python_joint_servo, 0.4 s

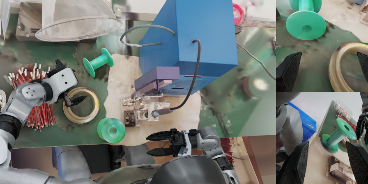R joints 13 -42 10 2 12 -66 71, 88 -84 80, -4 97 -24, 79 18 58, 49. L joints -52 71 -79 10 -61 -10 -38, 279 107 46, 26 -79 -56, -92 -37 10, 77. Camera 143 191 852, 13 -31 -94, -7 -95 30
right.servo_j([0.231, -0.737, 0.180, 0.035, 0.213, -1.159, 1.239])
right.gripper.move(0.049)
left.servo_j([-0.902, 1.232, -1.372, 0.180, -1.072, -0.167, -0.667])
left.gripper.move(0.077)

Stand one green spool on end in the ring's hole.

right.gripper.move(0.050)
left.servo_j([-0.863, 1.164, -1.336, 0.311, -1.146, -0.241, -0.712])
left.gripper.move(0.082)
